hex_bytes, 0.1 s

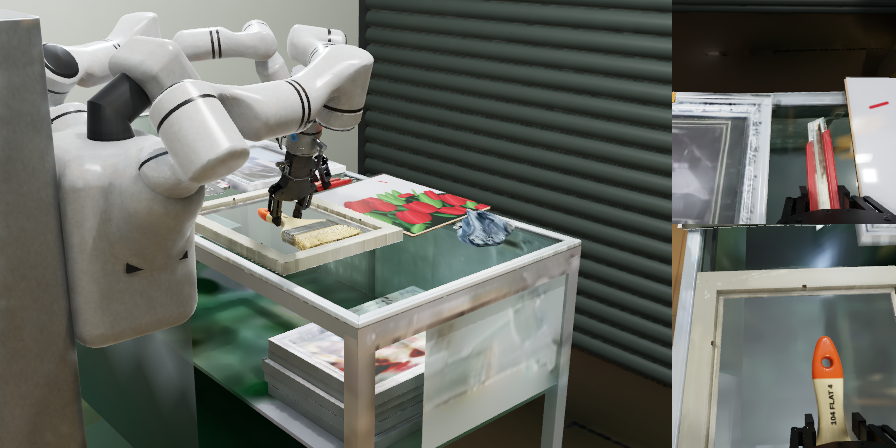R -88 470 1436, -20 95 25, 78 0 63, 41. L -35 474 1683, 32 90 28, 64 0 -77, 34. Camera 494, 0 32 95, 100 0 0

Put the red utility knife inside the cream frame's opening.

7F17FE76E8008008003D9801805800800800800CCD
